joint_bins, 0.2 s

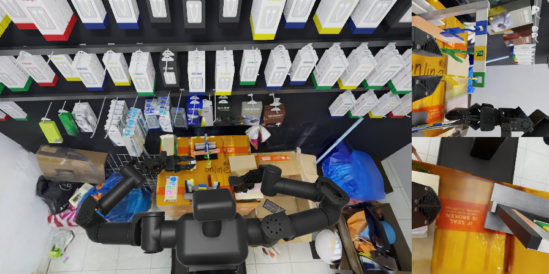R joints -84 -78 94 -152 -32 55 48, 262 -155 25, -6 32 -95, 98 18 0, 0. L joints -16 73 -30 -124 56 8 -40, 379 87 148, 17 -95 -26, -98 -18 0, 30. Camera -81 25 1275, 48 -1 -88, -1 -100 0

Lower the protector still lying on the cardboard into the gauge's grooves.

128 124 130 129 133 123 132 0 128 128 128 128 128 128 128 73
